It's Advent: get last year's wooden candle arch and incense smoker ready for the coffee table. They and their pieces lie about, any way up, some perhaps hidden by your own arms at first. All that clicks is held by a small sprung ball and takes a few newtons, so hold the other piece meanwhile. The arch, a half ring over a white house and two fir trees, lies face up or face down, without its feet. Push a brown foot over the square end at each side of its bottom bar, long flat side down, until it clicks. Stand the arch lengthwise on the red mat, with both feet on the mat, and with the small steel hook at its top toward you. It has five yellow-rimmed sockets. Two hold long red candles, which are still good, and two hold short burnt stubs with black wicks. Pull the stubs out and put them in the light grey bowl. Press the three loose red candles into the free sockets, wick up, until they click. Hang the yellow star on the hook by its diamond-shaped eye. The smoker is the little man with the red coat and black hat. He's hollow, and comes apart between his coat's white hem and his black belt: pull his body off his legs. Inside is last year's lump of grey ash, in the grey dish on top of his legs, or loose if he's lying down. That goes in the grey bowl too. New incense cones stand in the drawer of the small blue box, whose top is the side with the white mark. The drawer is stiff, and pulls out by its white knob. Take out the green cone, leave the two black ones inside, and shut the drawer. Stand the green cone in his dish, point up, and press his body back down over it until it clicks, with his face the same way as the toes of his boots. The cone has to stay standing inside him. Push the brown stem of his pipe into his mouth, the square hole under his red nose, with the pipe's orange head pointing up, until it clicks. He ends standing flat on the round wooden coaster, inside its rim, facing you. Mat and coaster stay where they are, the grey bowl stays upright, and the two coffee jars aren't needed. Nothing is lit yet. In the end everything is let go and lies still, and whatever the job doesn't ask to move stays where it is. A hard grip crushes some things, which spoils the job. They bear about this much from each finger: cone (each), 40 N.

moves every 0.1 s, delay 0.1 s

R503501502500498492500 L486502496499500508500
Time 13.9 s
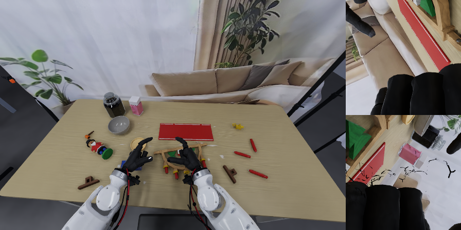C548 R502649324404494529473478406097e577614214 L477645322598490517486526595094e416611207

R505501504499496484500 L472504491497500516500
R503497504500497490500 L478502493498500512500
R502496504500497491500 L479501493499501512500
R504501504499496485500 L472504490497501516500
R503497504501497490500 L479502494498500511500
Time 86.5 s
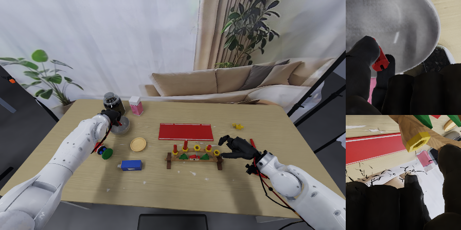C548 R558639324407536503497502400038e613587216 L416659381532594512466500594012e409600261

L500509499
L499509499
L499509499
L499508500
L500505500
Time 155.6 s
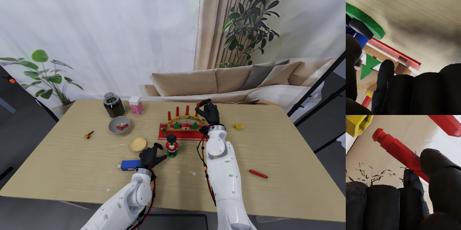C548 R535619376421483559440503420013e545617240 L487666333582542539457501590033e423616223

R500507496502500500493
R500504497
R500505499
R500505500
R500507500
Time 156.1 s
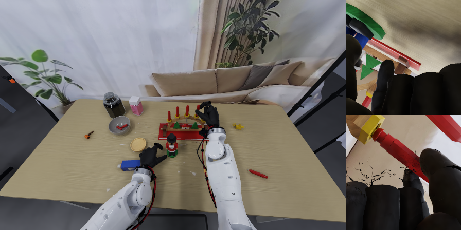C548 R535622374422481559439504421013e546617240 L487666333582542538457501590033e423616223

R500506501
R500506501
R500505501
R500507501
R500509500
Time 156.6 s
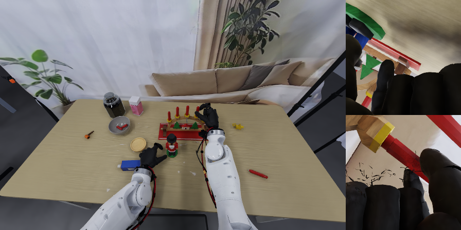C548 R535625374422481559439504421013e546617240 L487666333582542538457501590033e423616223

R500510500
R500506500
R500506500
R500505500
R500505499
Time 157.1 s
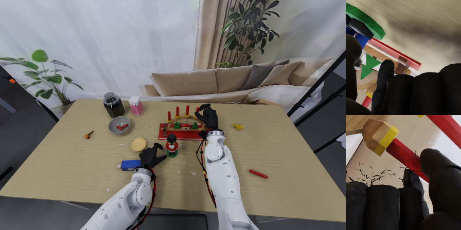C548 R535626375422480559439505421013e546617241 L487666333582542538457501590033e423616223

R500506499
R500505499
R500505499
R500505499
R500502500499500500524
R500499501500500500524
R500500501500500500512
hold
R501484500
R501468499
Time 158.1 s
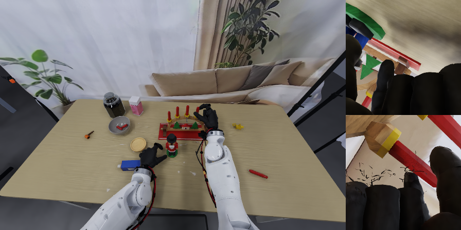C548 R535626375422481559439504421027e547617240 L487666333582542538457501590033e423616224

R509472492498500495500
R516487485496499491500
R523502479494499488500
R526509477493499487500
R521510481494499489500
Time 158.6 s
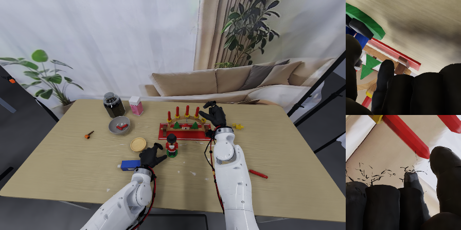C548 R543621367419499558442506419027e551619232 L487666333582542538457501590033e423616224

R521510482494499489500
R523511479492499488500
R522509482494500489500
R521509482494499489500e522498483
R523512479492498488500e525496482
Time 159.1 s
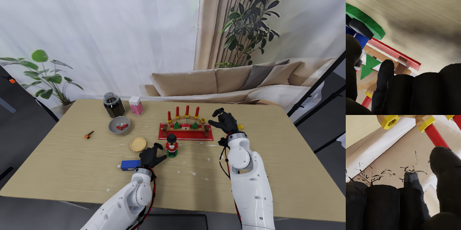C548 R552626359420519556444507418027e559619224 L487666333582542538457501590033e423616224

R520510481494499489500
R520510481494499489500
R522512479492498488500
R521509482494499489500
R521509482494499489500
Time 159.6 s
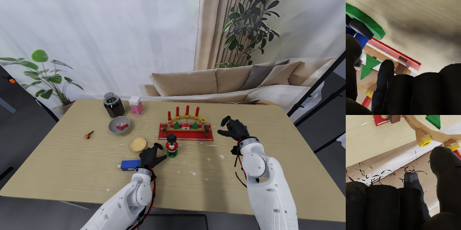C548 R564633348425544550448508415027e570616216 L487666333582542538457501590033e423616224

R523512479492499488500
R521510482494499489500
R520510482494499489500
R522512479492499487500
R520510481494499489500
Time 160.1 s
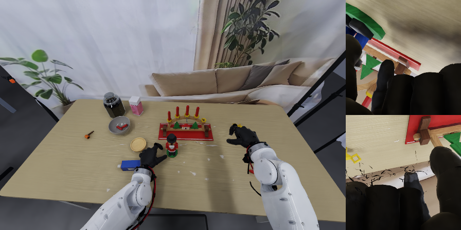C548 R573639339434563542451507413027e577613210 L487666333582542538457501590033e423616224

R520510482494499490500
R523512479492498488500
R520510482493499489500e517489489
R520510482494499489500
R521513479492498488500
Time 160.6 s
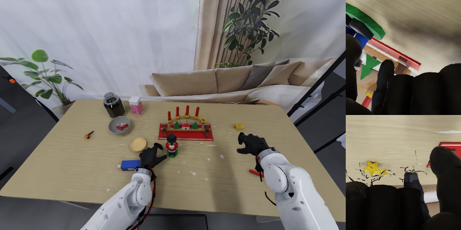C548 R584645330448579532454506412027e584608204 L487666333582542538457501590033e423616224

R519511481493498489500
R520510482494498489500
R522512479492499488500
R519511481493499489500
R518509483494499490500
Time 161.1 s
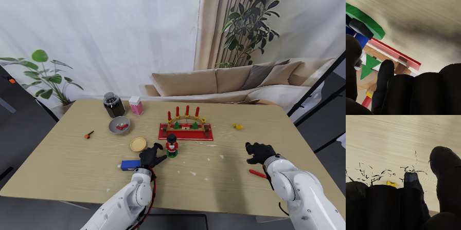C548 R595652320465592520457503410027e590603200 L487666333582542538457501590033e423616224

R518510483494499490500
R517509485494499491500
R512507488496499494500
R509508492497499496500
R507509494498500497500
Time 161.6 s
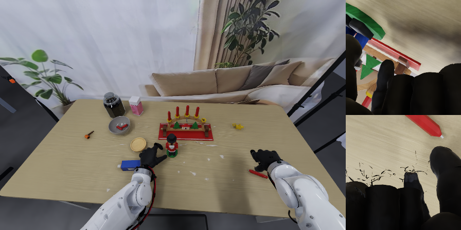C548 R602656312478597511459501409027e593599197 L487666333582542538457501590033e423616224

R505509496498500497500
R503508496
R503507497499500498500
R503506497
R503506497499500498500
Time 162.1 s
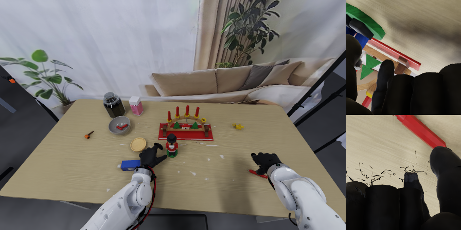C548 R605660310482598509459501409027e593599197 L487666333582542538457501590033e423616224

R503506497
R502504498
R501502499
hold
hold
